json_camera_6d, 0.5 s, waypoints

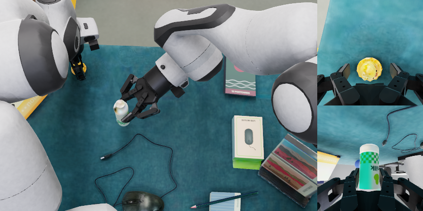R -96 16 985, -74 63 22, 54 76 -36, 36. L -254 -123 1153, 1 43 90, 30 86 -41, 76. Camera 1017, 0 -42 -91
{"right": {"position": [-0.096, 0.016, 0.985], "rotation": [0.398, 0.151, 0.905, 0.537, 0.761, -0.363], "gripper": 0.036}, "left": {"position": [-0.254, -0.123, 1.153], "rotation": [0.953, -0.278, 0.121, 0.303, 0.859, -0.413], "gripper": 0.076}}

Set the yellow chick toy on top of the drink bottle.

{"right": {"position": [-0.096, 0.016, 0.985], "rotation": [0.396, 0.149, 0.906, 0.541, 0.759, -0.362], "gripper": 0.000}, "left": {"position": [-0.255, -0.123, 1.155], "rotation": [0.957, -0.266, 0.119, 0.291, 0.862, -0.415], "gripper": 0.076}}
